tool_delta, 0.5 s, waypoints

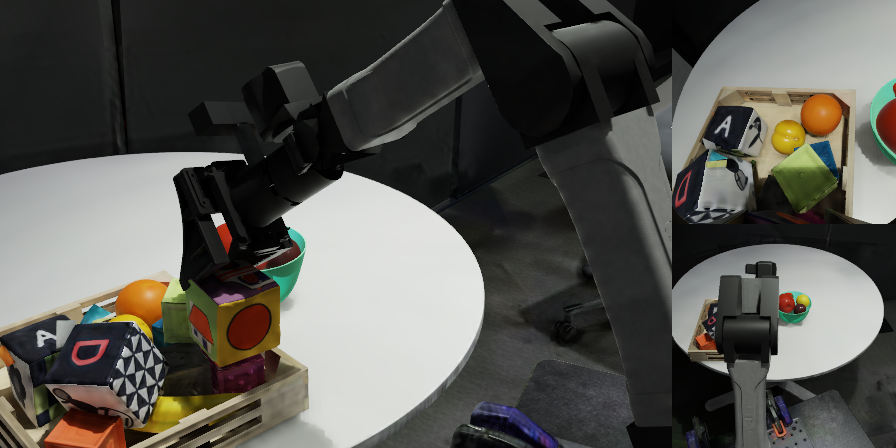R -132 429 803, -72 62 32, 57 25 78, 65. Camera 577, 0 42 91, 100 0 0

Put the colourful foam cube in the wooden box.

R486506514500499499496
